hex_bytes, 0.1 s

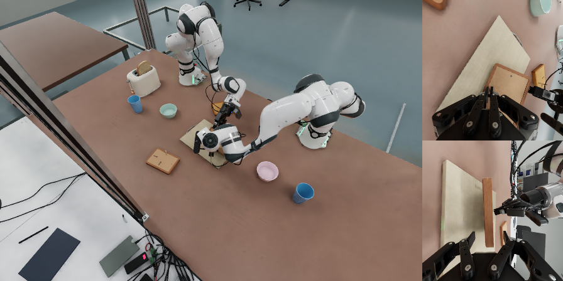R 21 974 824, -49 46 -74, -27 -89 -37, 74. L 3 997 712, 2 85 53, 13 -52 84, 8. Camera 1056, -1 80 60, 100 1 0

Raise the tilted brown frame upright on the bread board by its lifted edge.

8008008008008008002C1800800800800800800FF8
